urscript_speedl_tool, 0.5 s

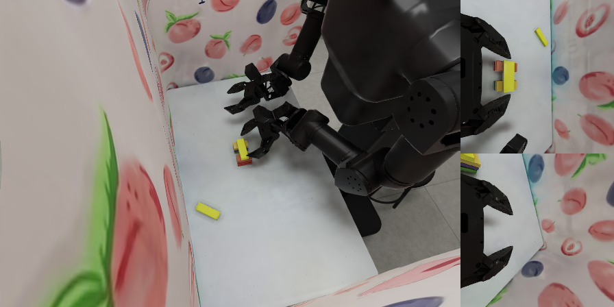R -26 883 740, -84 53 12, 14 0 99, 85. L 44 906 524, -69 71 -15, -21 0 98, 94. Camera 972, 0 88 48, 100 0 0

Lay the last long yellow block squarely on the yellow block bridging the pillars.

speedl(in_tool([0.000, 0.000, 0.000, 0.00, 0.00, 0.00]), a=5) # right
rq_move(25) # right
speedl(in_tool([0.076, -0.125, 0.061, -0.15, -0.31, 0.33]), a=5) # left
rq_move(109) # left
